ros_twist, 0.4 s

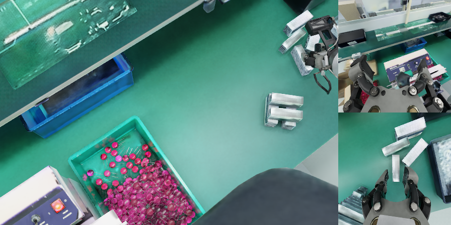R 361 -630 80, 58 -19 -79, -31 -95 1, 40. L 354 453 505, 90 -34 -26, -36 -93 -1, 121. Camera 199 25 1060, 25 -18 -95, -59 -81 0

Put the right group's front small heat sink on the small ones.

right_twist: {linear: {x: -0.003, y: -0.001, z: -0.099}, angular: {x: 0.00, y: 0.00, z: 0.00}}
right_gripper: {position: 0.040}
left_twist: {linear: {x: 0.000, y: 0.000, z: 0.000}, angular: {x: 0.00, y: 0.00, z: 0.00}}
left_gripper: {position: 0.121}
